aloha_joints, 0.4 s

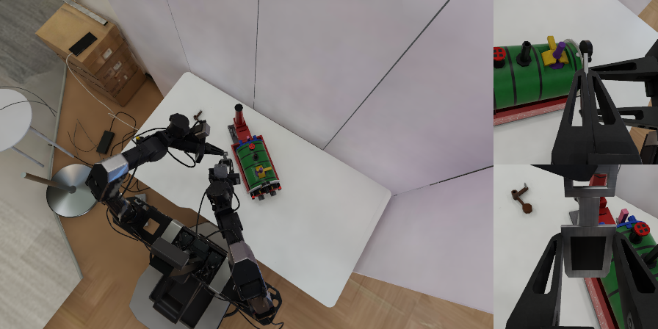R joints 52 114 -77 -14 -18 3, 362 56 304, 79 50 -35, 56 -82 9, 35. L joints -18 104 -81 8 -44 0, 377 85 348, 37 -85 -39, -79 -50 35, 3. Camera 165 -159 1323, 22 14 -97, 53 -85 0
[-0.311, 1.819, -1.414, 0.146, -0.769, 0.006, 0.03, 0.915, 1.997, -1.347, -0.246, -0.318, 0.055, 0.36]

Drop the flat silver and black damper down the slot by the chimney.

[-0.311, 1.818, -1.411, 0.145, -0.769, 0.009, 0.00, 0.919, 1.997, -1.345, -0.247, -0.321, 0.056, 0.49]
